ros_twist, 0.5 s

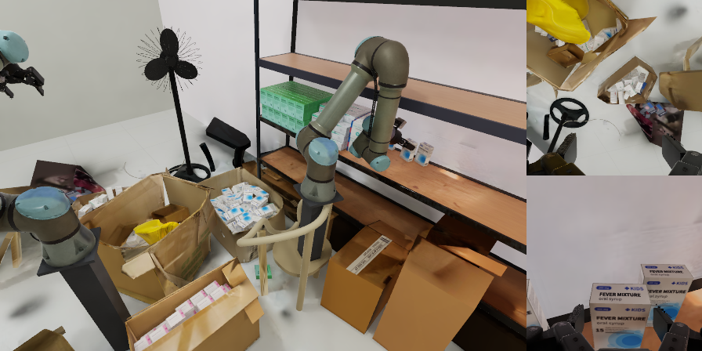R 91 -1022 749, 0 -86 -50, -100 0 1, 74. L 371 529 1087, 48 -2 -88, 2 100 -2, 87. Camera -802 60 1399, 77 -27 -57, -33 -94 0

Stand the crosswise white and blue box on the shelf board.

right_twist: {linear: {x: -0.001, y: 0.039, z: 0.026}, angular: {x: 0.00, y: 0.00, z: 0.00}}
right_gripper: {position: 0.074}
left_twist: {linear: {x: 0.000, y: 0.000, z: 0.000}, angular: {x: 0.00, y: 0.00, z: 0.00}}
left_gripper: {position: 0.087}
